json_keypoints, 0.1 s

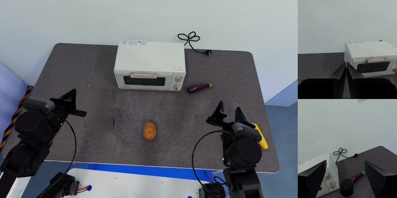R 279 -308 342, 99 -12 -6, -13 -93 -34, 67. L 301 237 350, 97 -19 -17, -18 -98 7, 2. Camera 18 -46 865, 47 3 -88, 6 -100 0
{"right": {"points": [160.2, -293.4, 348.9, 284.9, -267.5, 356.8, 273.2, -348.7, 327.1]}, "left": {"points": [185.0, 259.1, 370.4, 299.1, 225.8, 350.6, 303.0, 247.5, 349.0]}}

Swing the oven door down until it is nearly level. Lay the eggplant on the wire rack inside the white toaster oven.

{"right": {"points": [189.0, -292.2, 341.9, 315.3, -274.7, 342.6, 296.8, -351.0, 308.0]}, "left": {"points": [200.3, 238.1, 371.3, 312.7, 204.7, 343.6, 316.6, 225.9, 342.3]}}
